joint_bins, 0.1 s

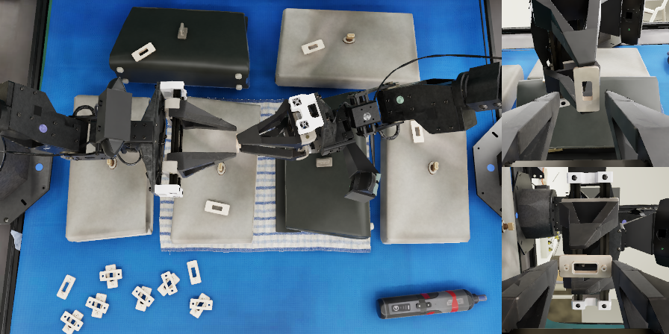R joints -10 9 41 -34 -54 -69, -3 23 200, -29 96 -2, 0 2 100, 38. L joints 0 -4 59 0 -54 0, 2 50 199, 0 -100 -4, -100 0 -1, 32. Camera -159 12 778, 21 1 -98, 1 -100 -1

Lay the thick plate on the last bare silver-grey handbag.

128 128 128 128 128 128 115 128 128 128 129 128 128 136
